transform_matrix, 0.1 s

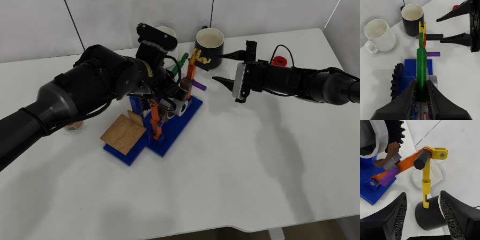R 488 -124 136, 57 75 -34, 67 -18 72, 47. L 404 12 203, 50 -37 -78, -61 -79 -2, 14. Camera 24 15 687, 50 -4 -86, -8 -100 0
right matrix: -0.476 0.667 0.574 0.488 0.641 -0.184 0.745 -0.124 0.602 0.722 -0.340 0.136; gripper: 0.047
left matrix: 0.611 -0.610 0.504 0.404 -0.486 -0.792 -0.369 0.012 0.624 -0.020 -0.781 0.203; gripper: 0.014

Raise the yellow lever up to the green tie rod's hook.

right matrix: -0.468 0.663 0.585 0.495 0.646 -0.195 0.738 -0.129 0.603 0.723 -0.337 0.138; gripper: 0.046
left matrix: 0.610 -0.611 0.505 0.404 -0.487 -0.792 -0.370 0.012 0.626 -0.020 -0.780 0.203; gripper: 0.000
